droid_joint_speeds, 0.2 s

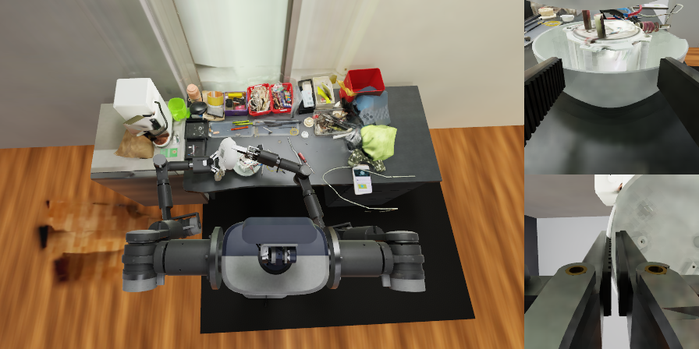R joints -86 104 78 -76 91 61 -10, 476 153 231, 27 95 16, 0 16 -99, 3. L joints -100 -92 77 -81 -74 95 90, 467 187 57, 13 -97 -21, -99 -14 0, 64. Camera -16 36 1355, 31 0 -95, 0 -100 1

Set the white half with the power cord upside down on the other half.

[0.03, -0.11, -0.18, 0.11, 0.19, -0.15, -0.09, 1.00, 0.00, 0.00, 0.00, 0.00, 0.00, 0.00, 0.00, 0.15]
